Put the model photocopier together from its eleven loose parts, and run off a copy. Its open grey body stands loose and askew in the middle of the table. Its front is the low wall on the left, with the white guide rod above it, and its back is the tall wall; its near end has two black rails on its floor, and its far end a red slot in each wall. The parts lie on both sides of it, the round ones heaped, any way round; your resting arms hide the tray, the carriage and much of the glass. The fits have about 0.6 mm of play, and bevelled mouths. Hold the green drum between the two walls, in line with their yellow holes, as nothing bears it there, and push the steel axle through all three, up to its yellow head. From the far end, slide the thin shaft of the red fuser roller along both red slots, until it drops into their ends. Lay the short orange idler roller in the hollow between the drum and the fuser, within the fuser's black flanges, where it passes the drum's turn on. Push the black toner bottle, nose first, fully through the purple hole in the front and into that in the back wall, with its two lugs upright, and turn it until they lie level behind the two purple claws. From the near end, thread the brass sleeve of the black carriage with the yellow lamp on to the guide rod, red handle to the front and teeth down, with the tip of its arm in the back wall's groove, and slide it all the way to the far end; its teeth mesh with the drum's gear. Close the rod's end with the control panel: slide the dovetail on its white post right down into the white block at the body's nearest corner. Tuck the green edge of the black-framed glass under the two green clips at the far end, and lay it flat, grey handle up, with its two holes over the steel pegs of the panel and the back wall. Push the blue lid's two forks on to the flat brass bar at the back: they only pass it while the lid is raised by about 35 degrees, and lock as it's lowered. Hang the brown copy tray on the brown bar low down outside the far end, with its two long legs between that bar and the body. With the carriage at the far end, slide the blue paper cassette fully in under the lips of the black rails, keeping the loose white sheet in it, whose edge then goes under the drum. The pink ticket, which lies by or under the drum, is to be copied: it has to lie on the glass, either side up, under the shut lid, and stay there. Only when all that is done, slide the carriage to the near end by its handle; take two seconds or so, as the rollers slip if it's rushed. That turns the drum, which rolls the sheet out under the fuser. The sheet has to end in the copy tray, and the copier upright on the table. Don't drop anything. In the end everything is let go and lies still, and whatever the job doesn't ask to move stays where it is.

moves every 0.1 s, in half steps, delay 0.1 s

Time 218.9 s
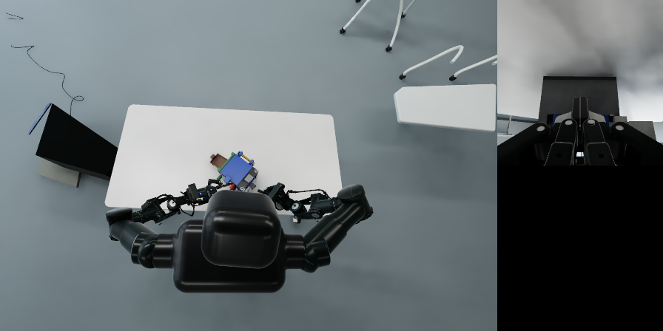C572 R516806319445570545437500422004e595714288 L484792320590524535536499407029e386736272

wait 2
L496500504
L495500506
L493500509
L491500509
L493500507
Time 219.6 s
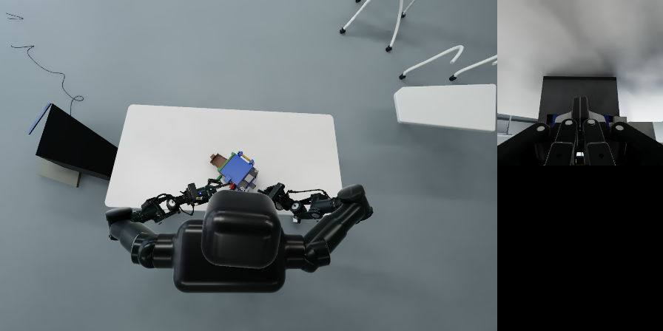C572 R516806319445570545437500422004e595714288 L483792321591524535536499407029e385736272

L496500504
hold
hold
hold
hold
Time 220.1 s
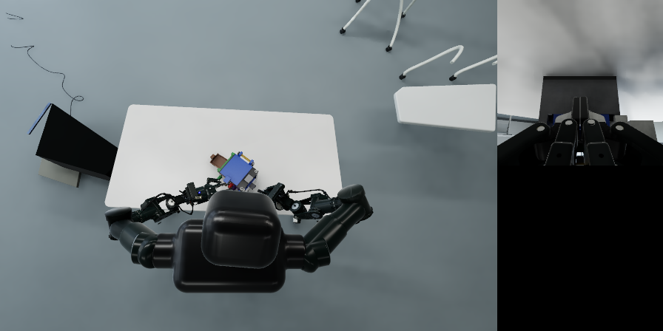C572 R516806319445570545437500422004e595714288 L482792322590524535537499407029e385736272

L498502500
L496500502
L496500502
L494502504
L496502502
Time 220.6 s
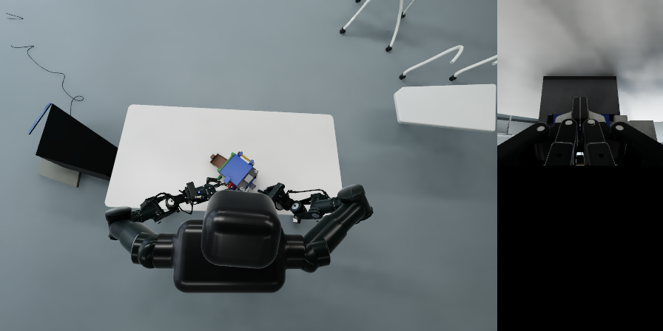C572 R516806319445570545437500422004e595714288 L482792322590524535536499407029e385736272

hold
hold
hold
L496500502
L492500505
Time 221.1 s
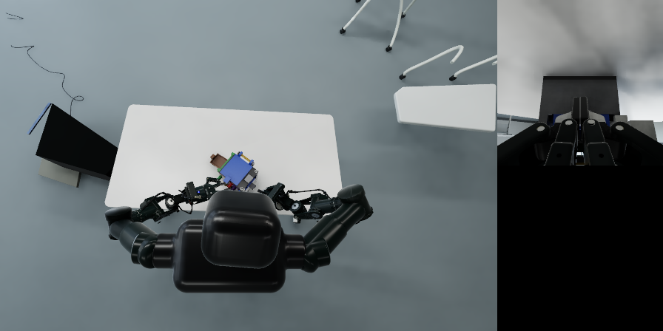C572 R516806319445570545437500422003e595714288 L481792323590524535536499407029e385736272

L492500505
L496500502
hold
hold
hold
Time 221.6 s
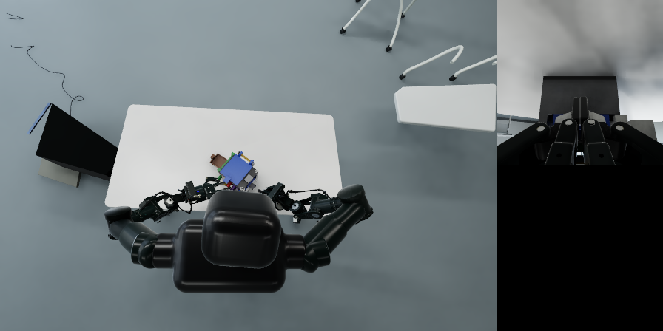C572 R516806319445570545437500422003e595714288 L480792323590524535537499407029e385735272

hold
hold
L498500502
L494500504
L494500504
hold
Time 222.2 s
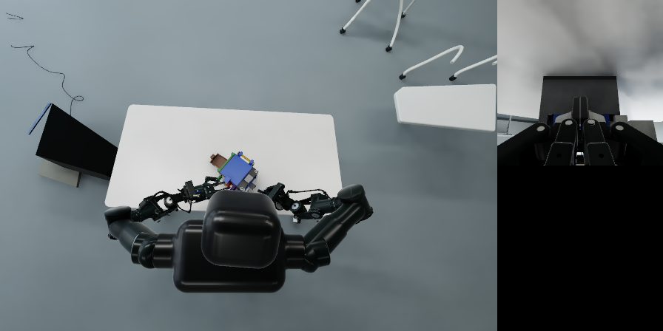C572 R516806319445570545437500422003e595714288 L480792324590524535536499407029e385735273

hold
hold
L496502502
L494502504
L496500504
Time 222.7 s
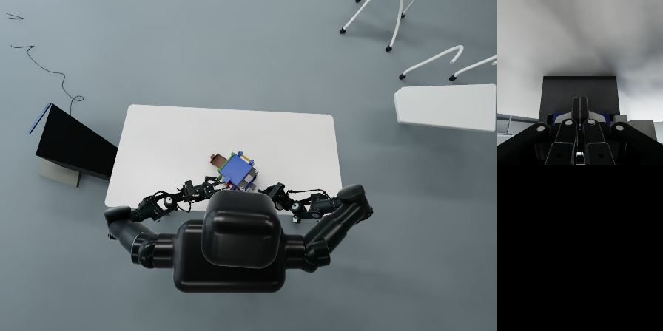C572 R516806319445570545437500422003e595714288 L479792324590524535536499407029e385735273

hold
hold
hold
hold
hold
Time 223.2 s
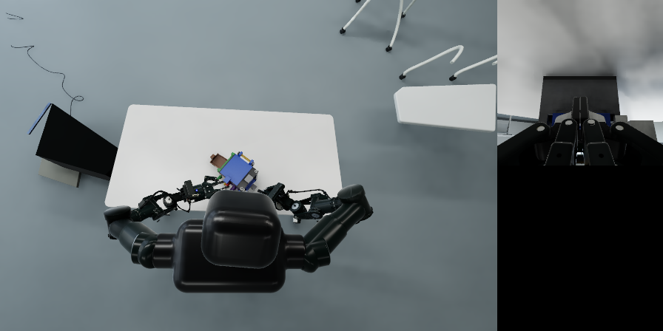C572 R516806319445570545437500422003e595714288 L479792324590524535536499407029e385735273

hold
hold
hold
L498500502
L496500504
L496500502
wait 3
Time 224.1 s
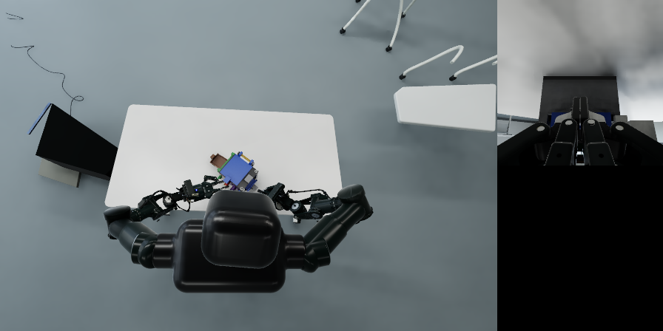C572 R516806319445570545437500422003e595714288 L479792325590525535537499407029e385735273

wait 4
R496500502
R490500505
R489500509
R489498511
R487498511
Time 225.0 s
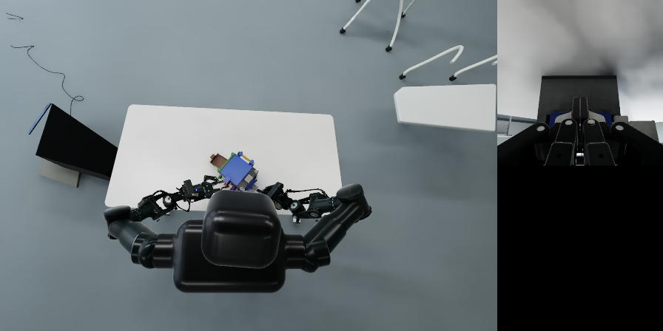C572 R515806320445571545437500422003e594715288 L479792325590524535537499407029e385735273

R485498509
R485498511
R487498511
R498496502
R507496493
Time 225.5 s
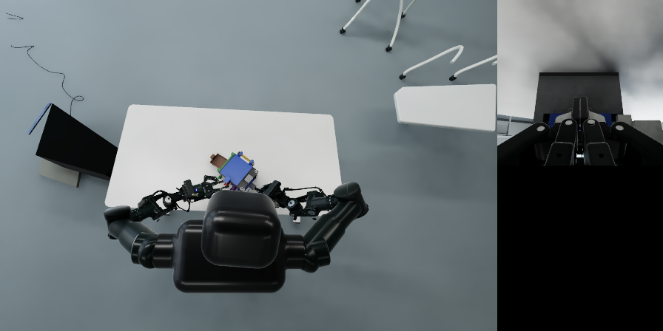C572 R512806321445571545437500422003e593716290 L479792325590524535537499407029e385735273

R513498491
R507500493
R507500493e511504485
R509500491e513504483
R513502489
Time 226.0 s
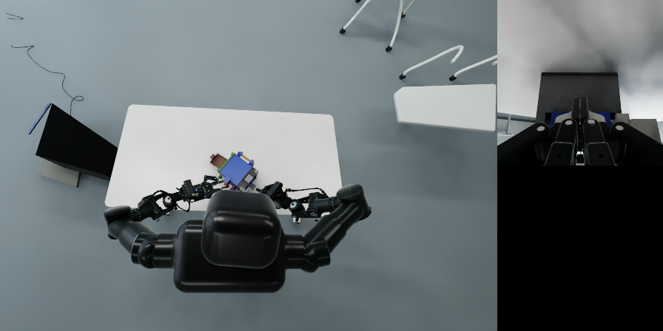C572 R515806320445570545437501422003e595715288 L479792325590524535537499407029e385735273

R509500491
R503500494
hold
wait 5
L504500498
L508500495
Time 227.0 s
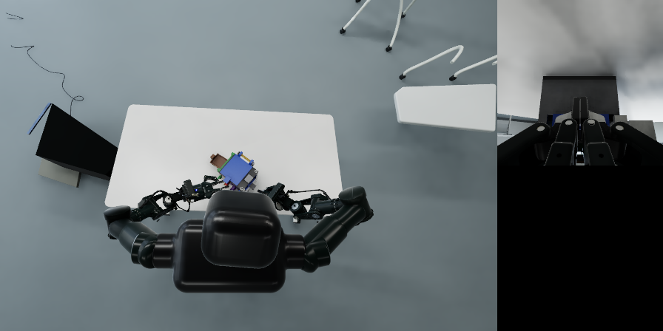C572 R516806319445570545437500422003e596715286 L479792325590524535537499407029e385735273

L509500493
L511502491
L511502489
L511500489
L511500489
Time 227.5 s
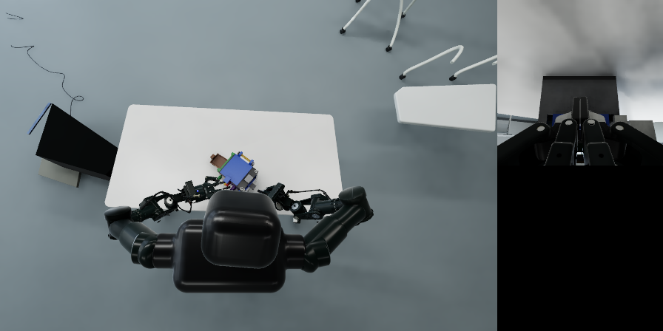C572 R516806319445570545437500422003e596715286 L480792324590524536537500407029e385735272

L511502489
L511502489
L513500487
L513500487
L513502487
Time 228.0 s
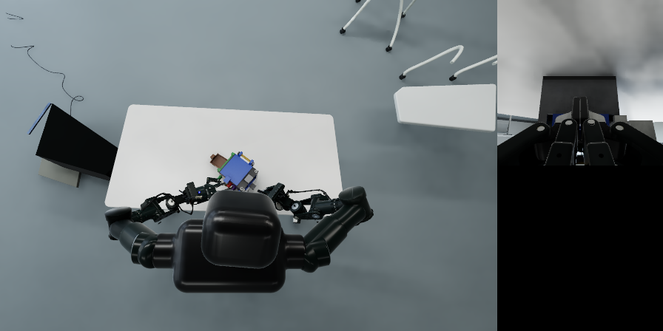C572 R516806319445570545437500422003e596715286 L482792322590524536537500407029e385736272

L507502491
L505500494
L504500496
L502502496
L502502496
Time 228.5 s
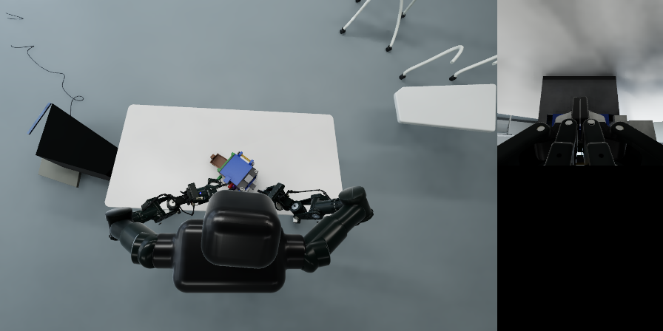C572 R516806319445570545437500422003e596715286 L483792321590524536537499407029e385736272

L502502496
L502500496
L502500496
hold
hold
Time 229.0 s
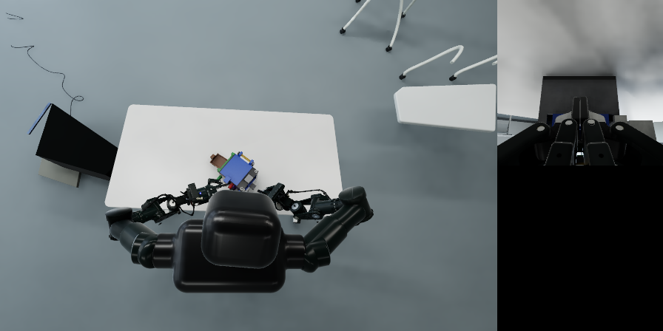C572 R516806319445570545437500422003e596715286 L483792321590524535537499407029e385736272

hold
hold
hold
hold
hold
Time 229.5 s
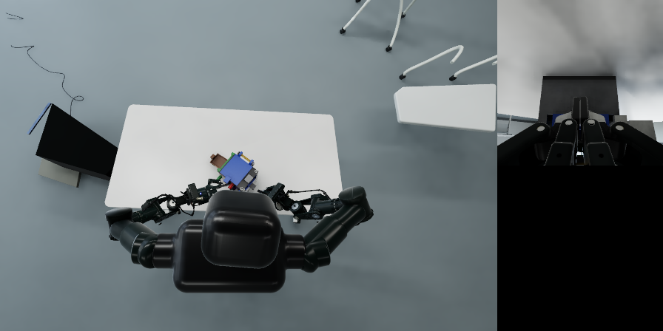C572 R516806319445570545437500422003e596715286 L484792321590524535537499407029e385736272

hold
L496500504
L495500506
L491500509
L489498511
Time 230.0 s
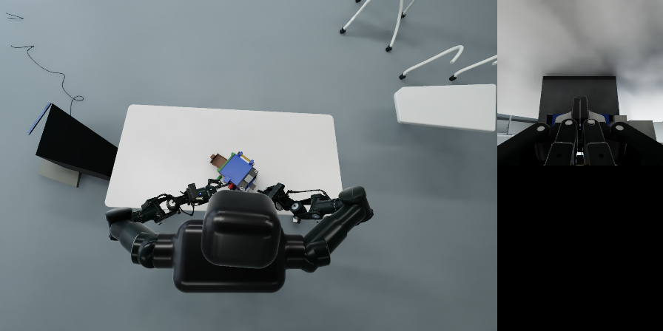C572 R516806319445570545437500422003e596715286 L483792321590525535536499407029e385736272

L489498513
L491496515
L491496515
L489496515
L491496513
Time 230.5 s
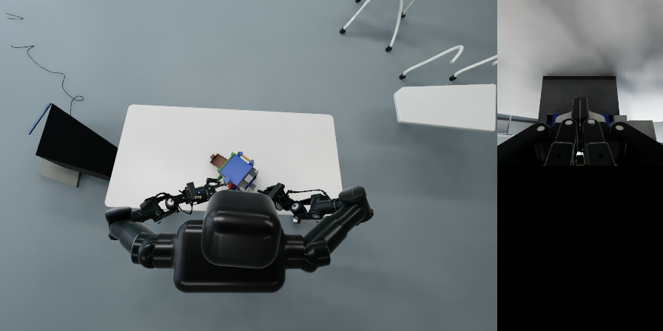C572 R516806319445570545437500422003e596715286 L481792322591525534536498407029e385736272

L493498513
L495496510
L497496510
L497496510
L497496510
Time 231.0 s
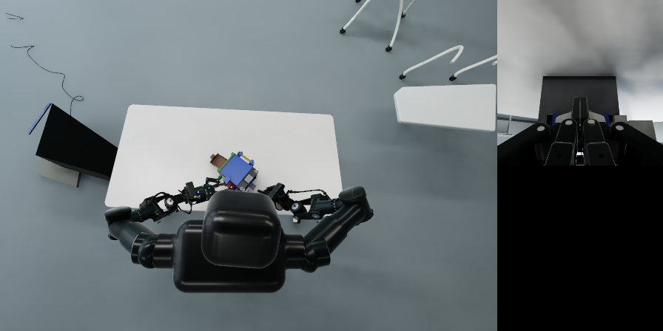C572 R516806319445570545437500422003e596715286 L481792322591525534536499407029e385735272

L497496508
L499498508
L498498506
L500498504
hold
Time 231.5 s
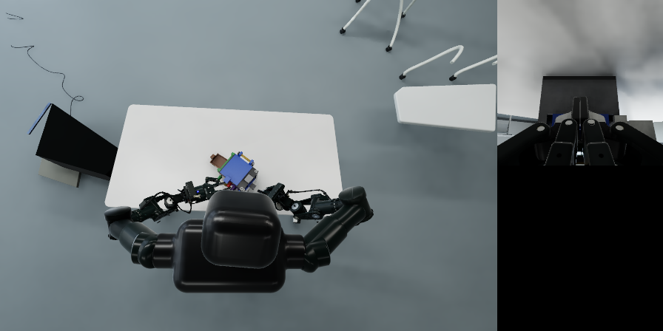C572 R516806319445570545437500422003e596715286 L480792323590525535536499407029e385735272

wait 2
L498498502
L496498504
L495500506
L493500507
L494500504
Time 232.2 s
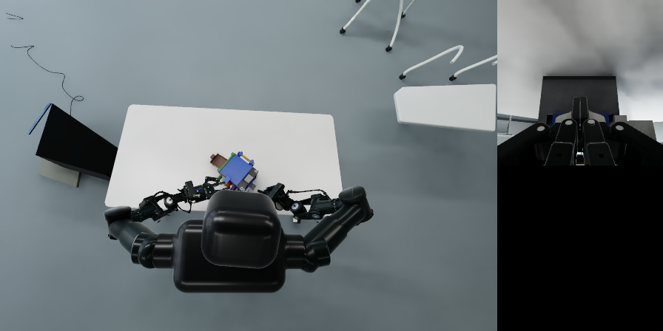C572 R516806319445570545437500422003e596715286 L480792324590524535536499407029e385735273

hold
hold
hold
hold
hold
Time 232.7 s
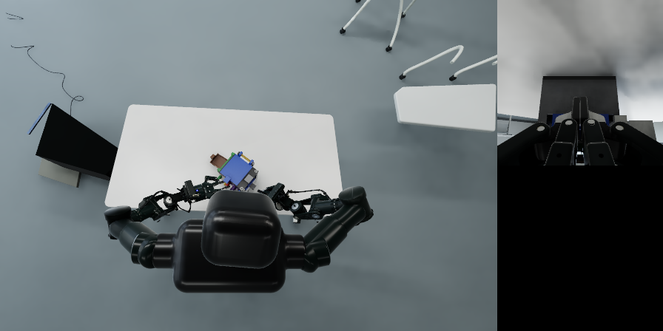C572 R516806319445570545437500422003e596715286 L480792324590524536537499407029e385735273

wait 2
L498502500
L494502502
L494500502
L492500505
L496500502
hold
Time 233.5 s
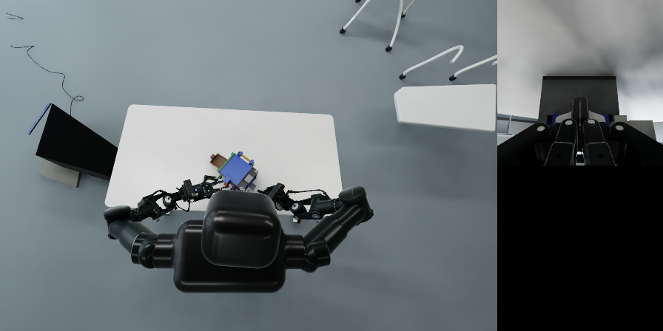C572 R516806319445570545437500422003e596715286 L478792325590524535536499407029e385735273

hold
hold
L496502504
L494502504
L493500507
L493500507
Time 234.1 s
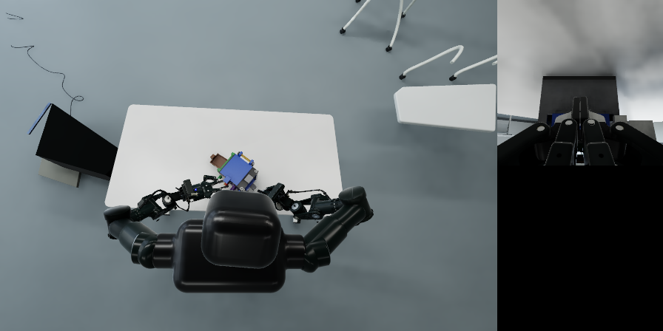C572 R516806319445570545437500422003e596715286 L478792325591524535536499407029e385735273

L495500506
L498500504
hold
hold
hold
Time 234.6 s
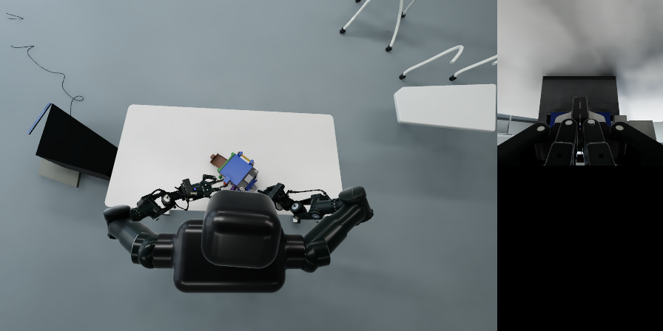C572 R516806319445570545437500422003e596715286 L477792326590524535536499407029e385734273

L494500504
L489500509
L487500511
L485500513
L487500511
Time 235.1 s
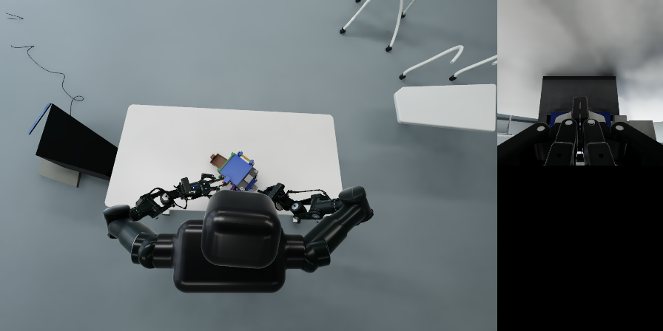C572 R516806319445570545437500422003e596715286 L475792328590524535536499407029e385734274

L487500511
L485500511
L485500511
L487500511
L489500511
